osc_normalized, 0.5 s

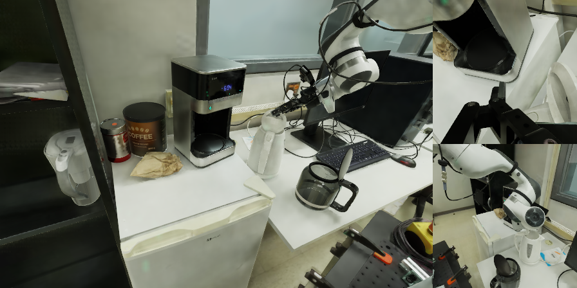R 632 -162 315, 59 54 -61, 38 -84 -38, 70. Camera 159 496 658, 65 -52 -55, -59 -81 7

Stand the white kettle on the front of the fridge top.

[-0.294, -0.215, -0.046, -0.142, -0.047, 0.028, -0.59]
